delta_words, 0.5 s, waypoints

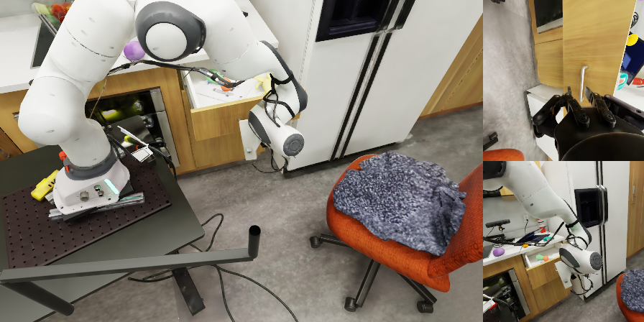R 56 797 823, -25 53 81, -16 -84 51, 39. Camera 829, 0 78 63, 100 0 0

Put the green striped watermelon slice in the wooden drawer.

R up 39 near 3 tipleft 1 close 1
